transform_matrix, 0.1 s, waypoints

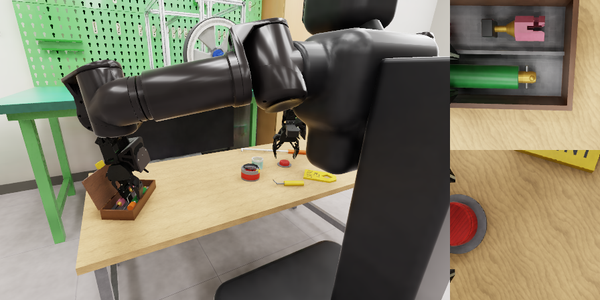R 458 -221 -278, 0 0 -100, 50 87 0, 80. L 405 463 -286, -1 -19 -98, -47 -86 17, 28. Camera -348 493 120, 85 -42 -33, -44 -90 0
right matrix: -0.866 0.500 0.003 0.458 0.500 0.866 -0.001 -0.221 -0.003 0.001 -1.000 -0.278; gripper: 0.080
left matrix: 0.882 -0.472 -0.009 0.405 -0.465 -0.865 -0.190 0.463 0.082 0.172 -0.982 -0.286; gripper: 0.028

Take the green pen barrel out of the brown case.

right matrix: -0.864 0.503 0.004 0.457 0.503 0.864 0.002 -0.221 -0.002 0.004 -1.000 -0.278
left matrix: 0.882 -0.472 0.001 0.404 -0.463 -0.865 -0.191 0.461 0.091 0.168 -0.982 -0.295; gripper: 0.008
